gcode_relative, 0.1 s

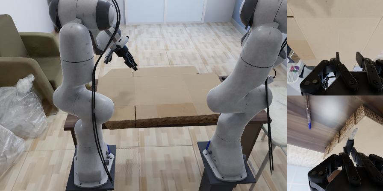R 410 -487 145, 50 28 -82, -50 87 -1, 16. L 518 98 209, 0 -57 -82, 100 0 0, 45. Camera -691 105 895, 80 -4 -60, -5 -100 0

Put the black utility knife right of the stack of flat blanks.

T1 G91 G1 X-2.7 Y-11.0 Z-12.7 A0.0 B-0.2 C-1.7 S0.2
T2 G91 G1 X0.0 Y0.0 Z0.0 A0.0 B0.0 C0.0 S45.2
